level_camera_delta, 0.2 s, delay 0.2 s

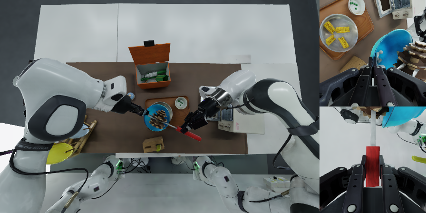R 99 434 -57, -75 9 -66, -8 97 22, 22. L -63 460 16, 59 78 -22, 70 -63 -35, 3. Camera 874, 0 100 9, 100 0 0

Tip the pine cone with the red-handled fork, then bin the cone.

R498507488435486527478 L500500500500500500497
